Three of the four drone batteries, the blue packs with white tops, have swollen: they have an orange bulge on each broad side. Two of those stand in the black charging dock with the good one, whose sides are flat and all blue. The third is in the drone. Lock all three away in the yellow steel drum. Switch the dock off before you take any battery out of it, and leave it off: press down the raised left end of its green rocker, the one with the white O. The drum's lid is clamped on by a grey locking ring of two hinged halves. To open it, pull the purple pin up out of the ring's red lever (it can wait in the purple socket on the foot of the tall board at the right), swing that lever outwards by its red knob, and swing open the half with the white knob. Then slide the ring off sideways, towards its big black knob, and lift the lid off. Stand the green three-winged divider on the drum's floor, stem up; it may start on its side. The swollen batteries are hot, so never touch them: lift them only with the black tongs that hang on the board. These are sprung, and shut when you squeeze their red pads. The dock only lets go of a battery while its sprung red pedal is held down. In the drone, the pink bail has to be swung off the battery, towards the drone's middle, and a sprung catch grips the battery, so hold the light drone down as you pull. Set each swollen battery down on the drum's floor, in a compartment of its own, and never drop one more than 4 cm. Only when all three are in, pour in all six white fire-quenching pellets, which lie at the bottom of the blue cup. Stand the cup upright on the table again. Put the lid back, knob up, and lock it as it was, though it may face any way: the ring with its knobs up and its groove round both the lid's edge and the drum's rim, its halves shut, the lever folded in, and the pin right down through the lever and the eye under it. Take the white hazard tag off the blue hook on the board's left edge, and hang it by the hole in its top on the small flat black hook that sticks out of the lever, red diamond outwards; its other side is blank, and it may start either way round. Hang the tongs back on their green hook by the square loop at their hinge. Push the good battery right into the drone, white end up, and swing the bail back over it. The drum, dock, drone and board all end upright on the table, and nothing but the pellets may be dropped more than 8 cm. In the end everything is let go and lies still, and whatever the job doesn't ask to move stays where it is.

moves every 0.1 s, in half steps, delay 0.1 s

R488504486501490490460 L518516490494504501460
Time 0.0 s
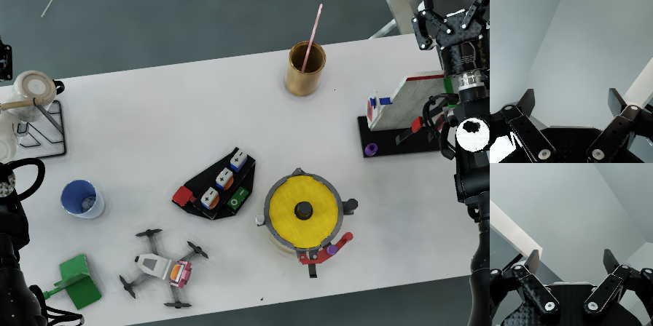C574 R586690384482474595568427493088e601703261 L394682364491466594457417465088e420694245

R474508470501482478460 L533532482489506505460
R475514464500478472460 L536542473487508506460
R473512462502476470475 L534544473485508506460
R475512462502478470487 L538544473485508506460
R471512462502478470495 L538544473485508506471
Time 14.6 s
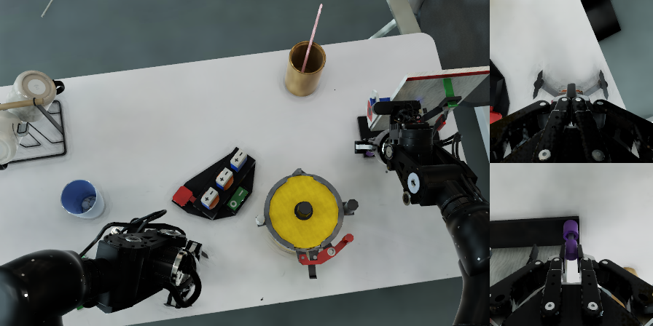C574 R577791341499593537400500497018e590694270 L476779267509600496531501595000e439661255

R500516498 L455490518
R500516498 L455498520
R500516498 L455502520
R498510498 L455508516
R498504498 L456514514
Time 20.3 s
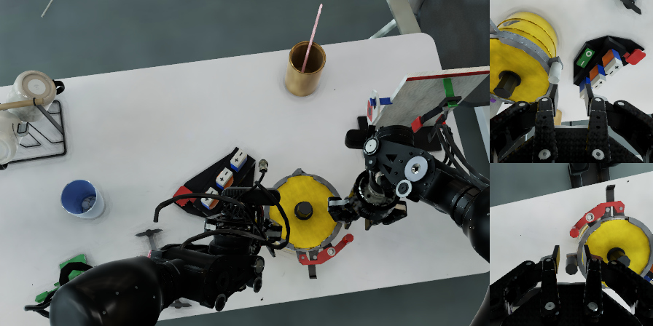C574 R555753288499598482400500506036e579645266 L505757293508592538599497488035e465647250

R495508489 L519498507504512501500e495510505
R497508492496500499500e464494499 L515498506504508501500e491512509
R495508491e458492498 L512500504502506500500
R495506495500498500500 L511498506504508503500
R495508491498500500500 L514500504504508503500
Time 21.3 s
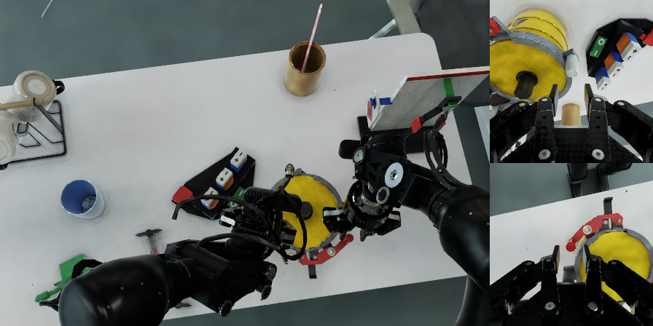C574 R554756284499598478400501507036e571645267 L512757295511591541596500473035e466649252

hold
R500512498498504502500
R501524494498506502500
R503528494
R501526496
R500522498
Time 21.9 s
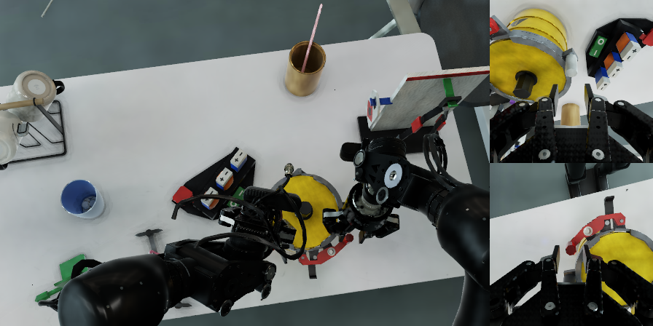C574 R554760283498597477400500510036e571647268 L512757295511591541596500474035e466649252

R498518500e487510504
R498516502e487508504
R500514500
R502514500
R502514502
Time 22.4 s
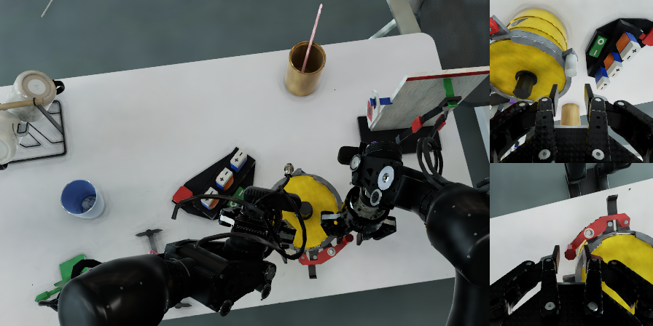C574 R554765283498597477400500509036e569650269 L512757295511591541596500474035e466649252

R500514502
R500514500
R498510500
R498504500
hold
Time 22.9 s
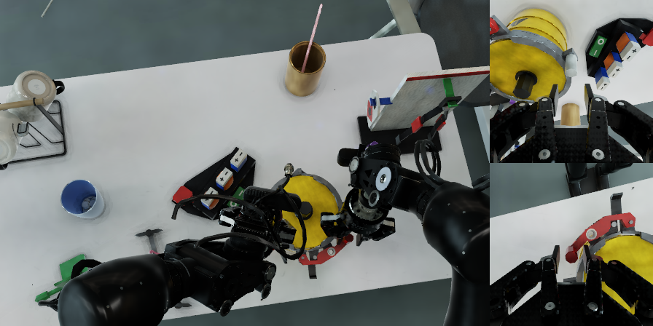C574 R554767283498597477400501509036e569652270 L512757295511591541596500474035e466649252

hold
R498500502502500500464
R498500502502500500464
R500500500500500500478
R500500500500500500483
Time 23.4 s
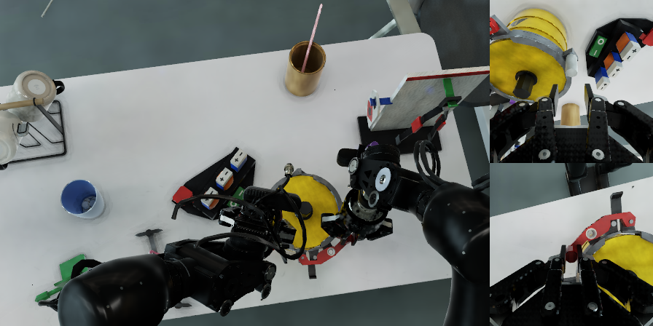C574 R554767283498597478400500510017e569652270 L512757295511591541596500474035e466649252

R500500500500500500483
R500500500500500500483
R504500488500514500490
R507500477500530500490
R512500469498536498490
R511500467498536498490
R509500467500536498490
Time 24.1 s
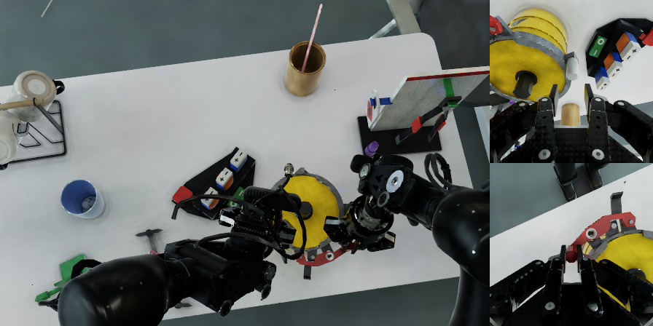C574 R554767278493597478405500530017e571650269 L512757295511591541596500474035e466649252

R507500467500538500490
R505500466500538500490
R503500466498536498490
R500498470498534498490
R498500469500534500490
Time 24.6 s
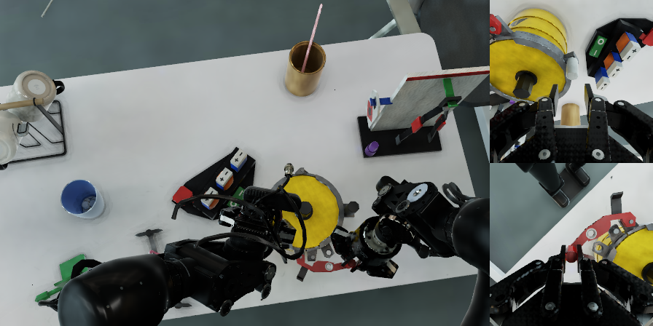C574 R554767270487597482421500561017e575646267 L512757295511591541596500474035e466649252

R497500475500528500490
R497500479500524500490
R496500483500520500490
R498500484498518500490
R498500486500516498490
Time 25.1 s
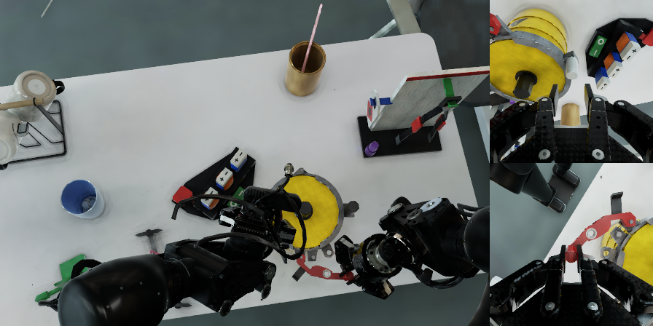C574 R552768265482597485437500578017e578645266 L512757295511591541596500474035e466649252

R496500487500516498490
R496500487500516500490
R496500487500516500490
R497498492500510500490
hold
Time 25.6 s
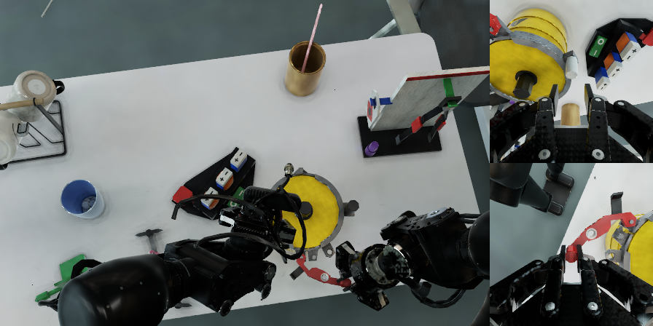C574 R551768262481597488448500586017e579644265 L512757295511591541596500474035e466649252

hold
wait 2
R502500500500500500527
R502500500500500500527
R500500500500500500522
R500500500500500500505
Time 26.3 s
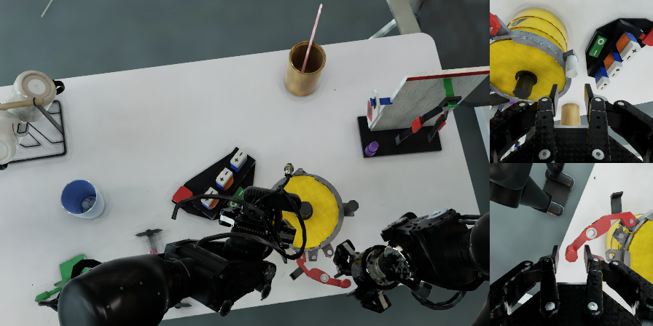C574 R551767262481597488449500586040e579643265 L512757295511591541596500474035e466649252

R500474500
R500446502500498500500
R501452522504484499500
R504468541508470497500
R505484549511464495500
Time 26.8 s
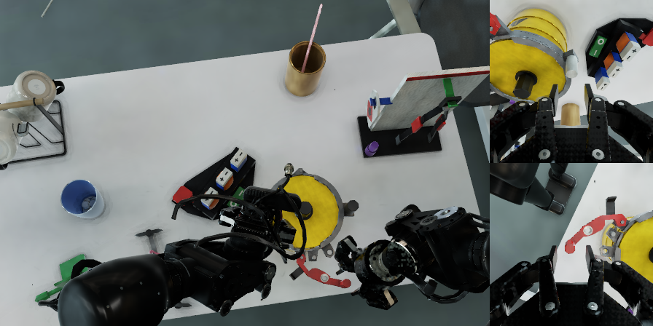C574 R551759264482598488442500581043e579638261 L512757295511591541596500474035e466649252

R505492549511464494500
R505496547511464494500
R505496547511462495500
R503496547509464495500
R506498545509464495500
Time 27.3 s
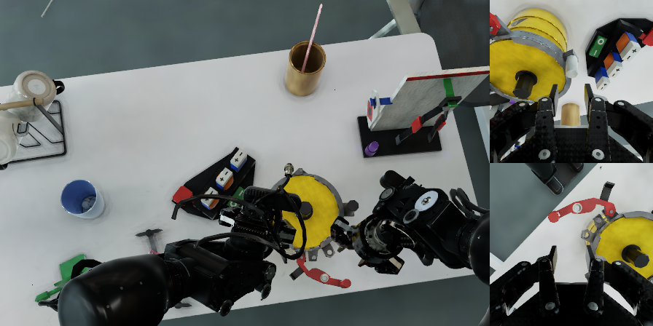C574 R553757276490599493418496557043e575637261 L512757295511591541596500474035e466649252

R506500545509462495500
R504500545509464495500
R502500545509466495500
R502500543509466495500
R503500539508470497500
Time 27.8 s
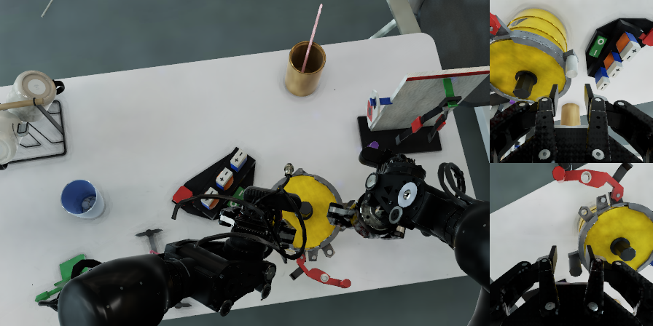C574 R555757288497600499403497525043e572638262 L512757295511591541596500474035e466649252

R501500533507474497500
R503500525505480497500
R501502522504482499500
R499502518502486498500
R500502514502488498500
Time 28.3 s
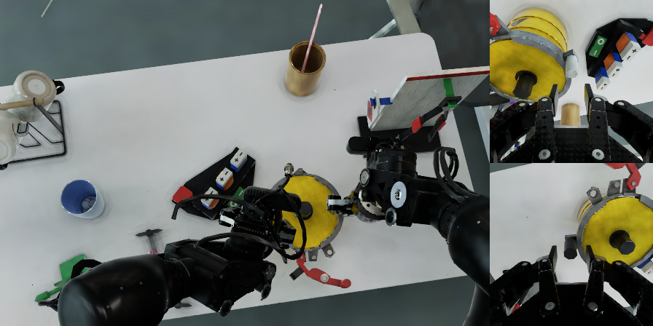C574 R556756295499600504400499504043e571640263 L512757295511591541596500474035e466649252

R501502508502492500500
R499502506500494500500
R500500512502492498500
R500500516504488499500
R500502514502488498500
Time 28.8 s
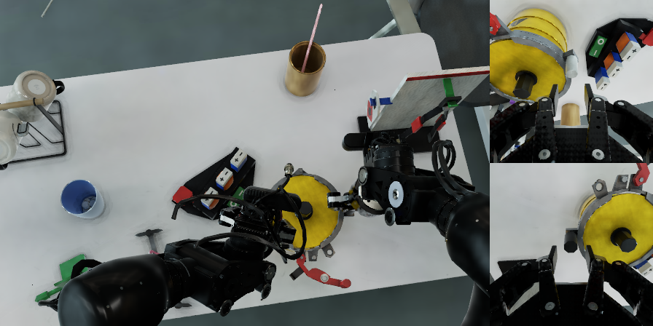C574 R556756299500600507400500496043e571641264 L512757295511591541596500474035e466649252

R499502506
hold
hold
hold
R500514498500502500500 L500514500500502500500
R501528496500506500500 L502526502500506500500
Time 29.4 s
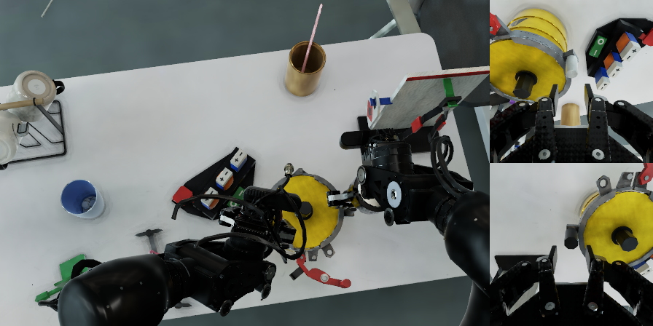C574 R556757300500600507400501492043e571642264 L512757295511591541596500473035e466650252

R501530494 L502530500
R501526496 L502526498
R500520500 L501522496
R500518502 L501520496
R500516502 L502518498
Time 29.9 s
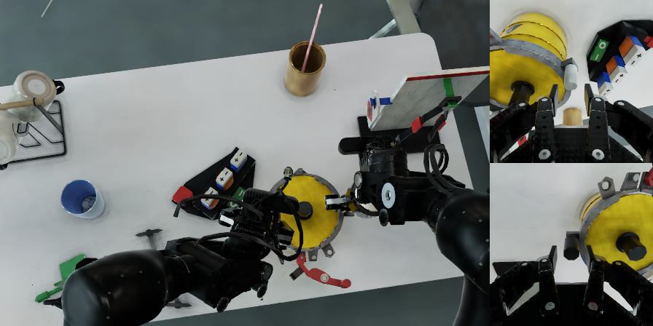C574 R556763299500600507400501495043e570645267 L511763295512591541596501471035e465655254

R500514500 L502516498
R500512500 L502514498
R498512502 L502514498
R498514502 L502514498
R500514502 L500514498
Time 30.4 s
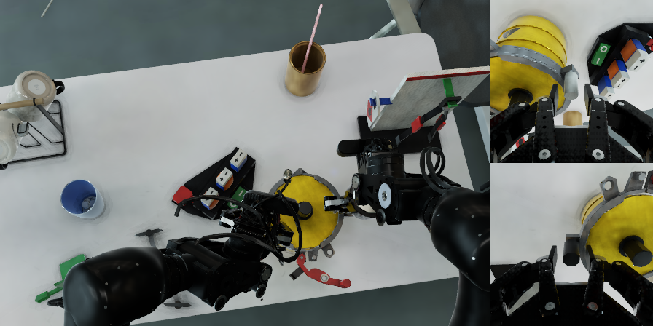C574 R556766299500600507400501495043e569648268 L512767295512591541596501471035e464659256

R500508500 L502508498
hold
hold
hold
hold
R500500500500500500460 L500500500500500500464
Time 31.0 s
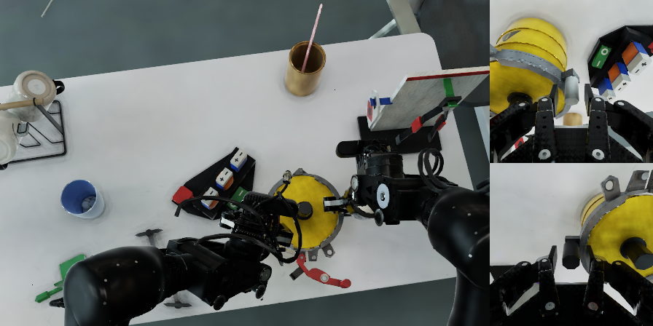C574 R556768299500600507400501495043e569649269 L512768295512591540596500471035e463661256

R500500500500500500460 L500500500500500500464
R500500500500500500470 L500500500500500500479
R500500500500500502477 L502500500500500500482
R500500500500500500478 L502500500500500500482
R500500500500500500477 L500500500500500500482
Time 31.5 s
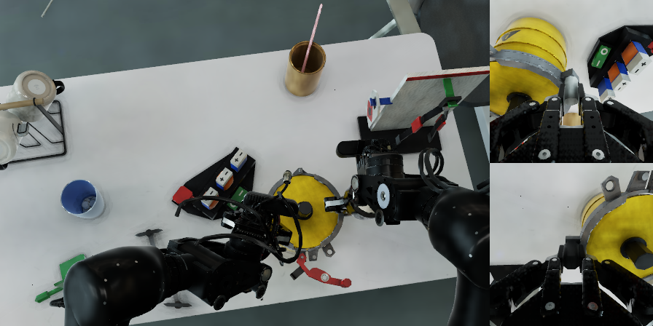C574 R556768299500600507400501494023e569649269 L512768295512591541596501471018e463661257

L488500510500516500490
L477500523500530500490
L467500532500534500490
L466500538500534500490
L468500540500534500490e449518505
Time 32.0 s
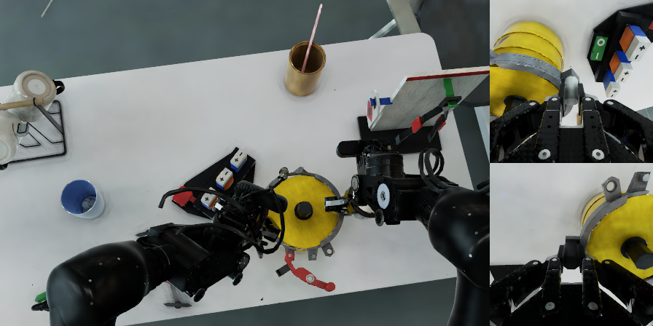C574 R556768299500600507400501495023e569649269 L508768299521591537587500450018e458661257

L472500542500534500490e451526505
L476500543498530498490
L478500543500530498490
L484498540502528500490
L487498536502522500490
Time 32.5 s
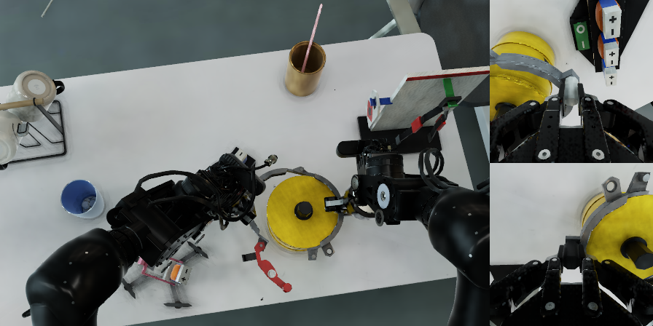C574 R556768299500600507400501494023e569649269 L502768309532591527565500424017e451665258

L491500531502518500490e495532503
L494500529502516500490e495534503
L497500524500512498490
L497500520500510500490
L498500514
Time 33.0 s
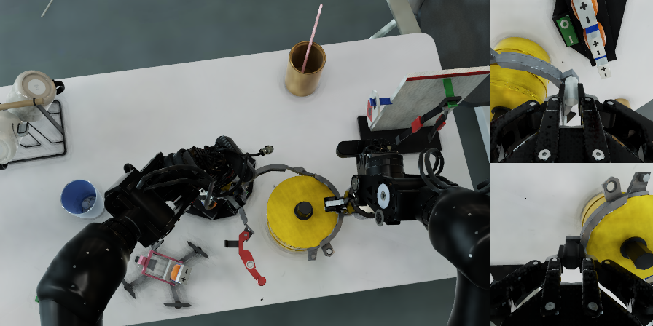C574 R556768299500600507400501494023e569649269 L501768314536591521551500414017e452671259

L500500514502506500490
L500500516502510500490e500526502
L500500516502510498490e502530500
L500502514500508498490
L501500510
